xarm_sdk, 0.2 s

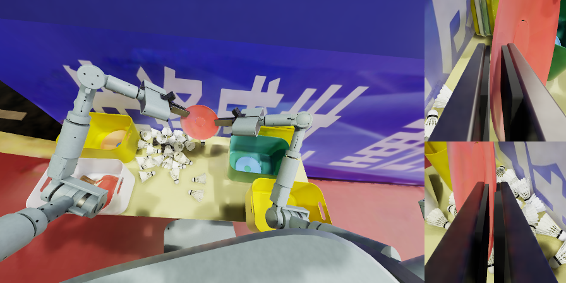R 549 -140 376, 45 77 -45, 77 -59 -24, 2. L 601 -8 397, 5 -78 -63, -99 -12 8, 5. Base. Head -11 58. Camera 170 -13 850, 51 -15 -85, -18 -98 6
right.set_servo_cartesian([549.2, -139.7, 376.2, -152.5, -59.3, 28.5])
right.set_gripper_position(21)
left.set_servo_cartesian([600.8, -8.4, 397.1, 173.2, -50.8, -77.6])
left.set_gripper_position(52)
base.move(0.0, 0.0, 0.0)
head.move(-11.0, 57.9)

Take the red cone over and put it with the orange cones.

right.set_servo_cartesian([549.2, -139.7, 376.2, -152.4, -59.2, 28.4])
right.set_gripper_position(0)
left.set_servo_cartesian([600.4, -8.2, 397.3, 173.0, -50.7, -77.3])
left.set_gripper_position(0)
